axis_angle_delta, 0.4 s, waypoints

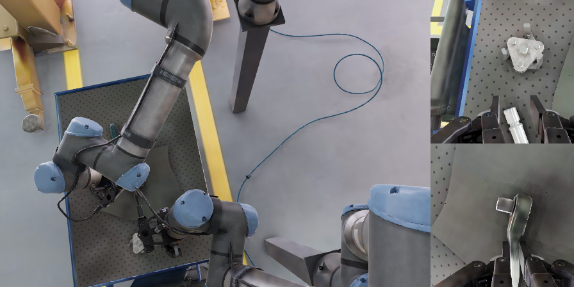R 558 22 22, -40 -9 -91, 78 48 -39, 13. L 478 250 92, 41 19 -89, 14 -98 -15, 34. Camera 314 215 995, -5 -23 -97, -98 21 0

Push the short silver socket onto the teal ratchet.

right gripper: 0.0
left position: -2.1 -0.4 -1.1; rotation: 0.25 -0.81 0.53 9.0; gripper: 3.4
